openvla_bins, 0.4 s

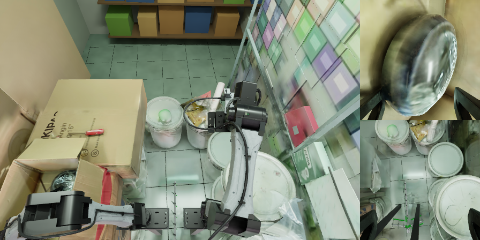R 162 12 703, -2 7 100, 100 0 2, 98. L -484 317 811, -2 -32 95, -2 -95 -33, 76. Camera 1041, 2 -54 -84

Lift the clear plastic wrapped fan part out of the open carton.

128 128 128 128 128 128 255 129 126 136 128 127 128 198
